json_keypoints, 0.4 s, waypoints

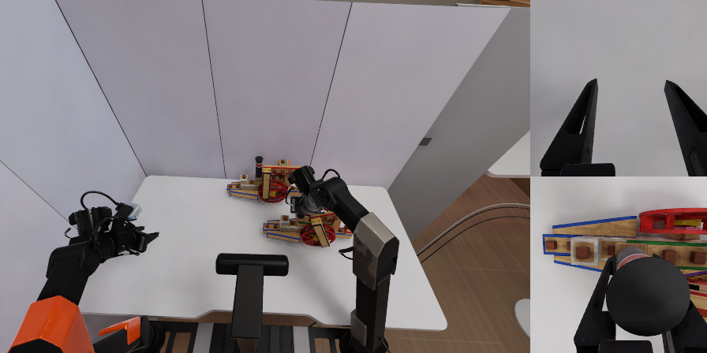R 359 -154 181, 47 3 -88, 3 -100 -2, 27. L 244 337 183, 68 -20 -71, -28 -96 0, 52. Camera -100 -13 808, 70 -1 -72, 3 -100 4
{"right": {"points": [301.8, -157.7, 286.5, 357.9, -131.1, 181.2, 359.1, -177.6, 180.4]}, "left": {"points": [162.1, 360.5, 267.5, 233.6, 301.9, 182.9, 253.7, 371.2, 182.6]}}

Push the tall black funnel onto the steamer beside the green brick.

{"right": {"points": [300.8, -160.1, 287.3, 358.5, -147.5, 182.3, 358.8, -167.5, 182.0]}, "left": {"points": [161.7, 361.1, 267.1, 233.5, 302.8, 182.3, 253.4, 373.2, 182.3]}}
